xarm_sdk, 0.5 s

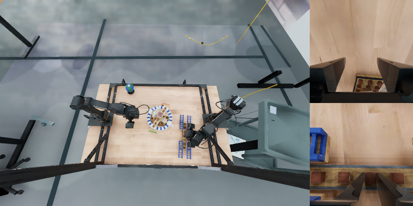R -129 -229 30, 6 49 -87, 99 -11 0, 13. L -4 204 75, 0 -26 -97, 100 -2 1, 55. Camera -290 22 1046, 41 1 -91, 2 -100 0
right.set_servo_cartesian([-128.5, -228.7, 29.7, 179.9, -29.7, 83.8])
right.set_gripper_position(141)
left.set_servo_cartesian([-4.4, 204.4, 75.2, 179.5, 15.1, 88.9])
left.set_gripper_position(584)

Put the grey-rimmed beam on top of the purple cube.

right.set_servo_cartesian([-132.5, -213.5, 84.4, 179.8, -29.5, 82.3])
right.set_gripper_position(0)
left.set_servo_cartesian([-4.6, 204.5, 75.3, 179.5, 15.2, 89.0])
left.set_gripper_position(588)
